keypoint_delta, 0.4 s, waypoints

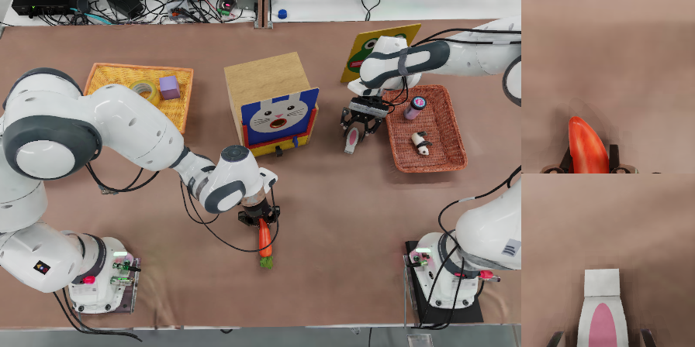R 332 1017 531, -18 84 -52, -95 0 32, 58. L 5 1013 198, 20 92 -33, 98 -18 11, 24. Camera 1034, -1 94 35, 100 1 0

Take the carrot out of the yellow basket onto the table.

R501497498506501500497501503 L499498500477505498523497504
